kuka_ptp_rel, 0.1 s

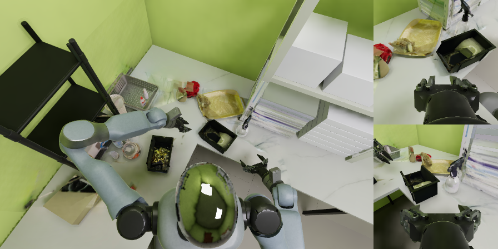R joints -119 70 69 135 26 -29 -30, 293 -326 113, 77 23 -60, 28 -96 -2, 103. L joints 134 51 -83 -102 -87 25 11, 491 -1 125, 20 -55 -81, -94 -35 0, 41. Camera -11 46 1205, 43 -3 -90, -5 -100 1

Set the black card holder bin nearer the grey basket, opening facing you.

L: PTP_REL {A1 -0.69, A2 2.35, A3 1.37, A4 1.68, A5 1.87, A6 -2.23, A7 4.12}
L: GRIP(41.5)
